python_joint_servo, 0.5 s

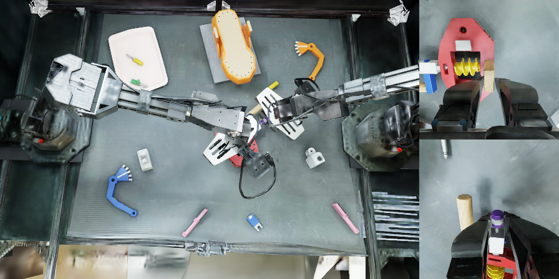R joints 0 0 40 -18 41 150, 39 -140 36, 21 16 -97, -70 -67 -26, 13. L joints -7 32 -22 1 77 39, -56 -29 81, 0 0 -100, -67 74 0, 14. Camera -284 22 937, 28 0 -96, 2 -100 1
right.servo_j([-0.006, -0.005, 0.703, -0.319, 0.718, 2.620])
right.gripper.move(0.013)
left.servo_j([-0.123, 0.559, -0.376, 0.009, 1.351, 0.688])
left.gripper.move(0.014)

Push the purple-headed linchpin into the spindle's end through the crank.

right.servo_j([0.010, 0.000, 0.697, -0.318, 0.688, 2.623])
right.gripper.move(0.000)
left.servo_j([-0.124, 0.573, -0.382, 0.006, 1.355, 0.686])
left.gripper.move(0.000)
